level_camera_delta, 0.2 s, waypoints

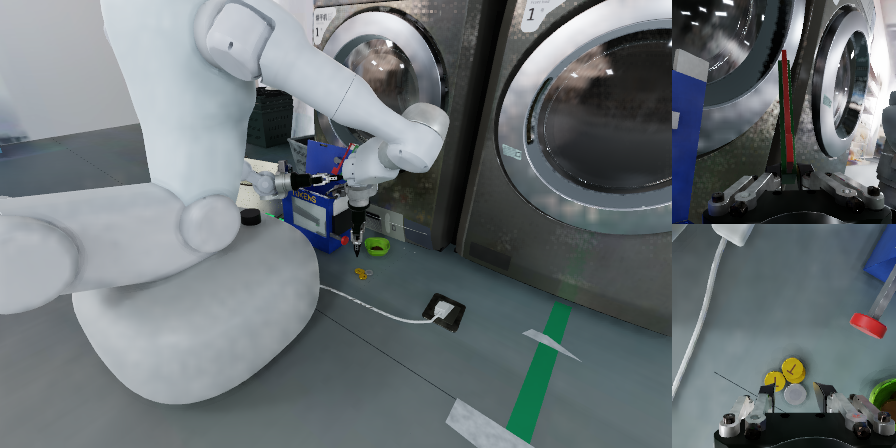R 73 630 938, 2 100 4, 19 -4 98, 36. L 29 418 1086, 98 -13 -12, -15 -26 -95, 13. Camera 728, 0 49 87, 100 0 0

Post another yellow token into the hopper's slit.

R505539505496505503499 L500500500500500500487
